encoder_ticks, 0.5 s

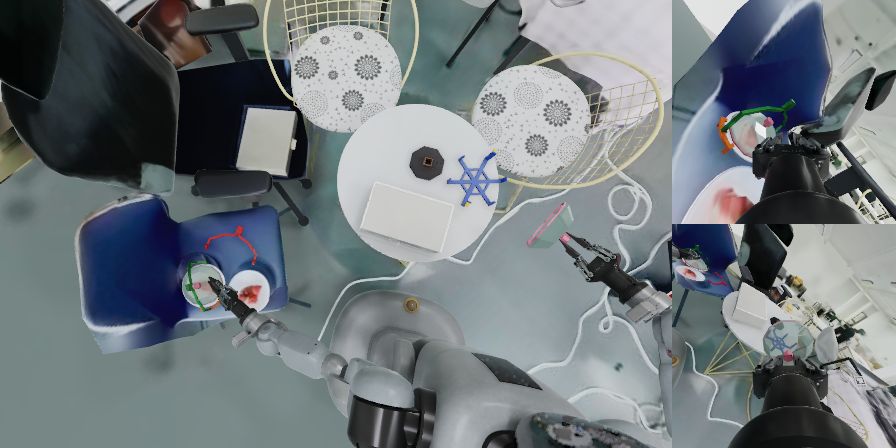R joints -95 31 55 121 9 4 -43, 415 -239 199, 61 61 -50, 75 -26 61, 24. L joints 65 -90 -113 -53 -51 -1 37, 93 738 -127, 48 86 -16, 60 -19 77, 26. Camera 221 327 1141, 12 2 -99, 20 -98 0
969,2402,2679,3421,2156,2092,1564,24,2792,1020,767,1447,1467,2041,2473,26

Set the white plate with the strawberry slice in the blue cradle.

969,2402,2679,3421,2156,2092,1564,0,2856,1013,844,1405,1517,2005,2434,26
